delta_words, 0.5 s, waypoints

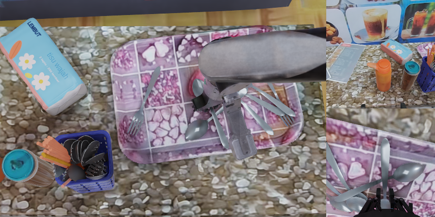R 106 928 259, -1 100 0, -94 0 -35, 16. L -392 701 -61, 0 58 82, 100 2 -1, 69. Camera 959, 0 97 26, 100 0 0

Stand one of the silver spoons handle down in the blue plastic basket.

R right 1 down 9 near 1 tipaway 0 open 1
